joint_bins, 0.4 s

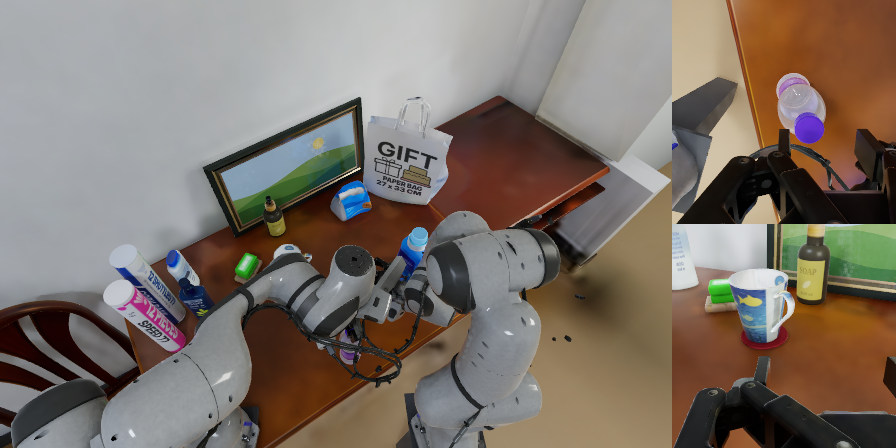R joints 2 14 7 -159 134 111 4, 433 -76 116, 59 77 -26, 79 -61 -1, 89. L joints -23 -30 -36 -144 -16 117 21, 196 -45 281, 3 4 -100, 94 34 4, 55. Camera -151 -28 1222, 57 0 -82, -4 -100 -3

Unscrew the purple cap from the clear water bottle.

128 127 128 128 128 128 128 255 128 128 129 128 128 128 128 157
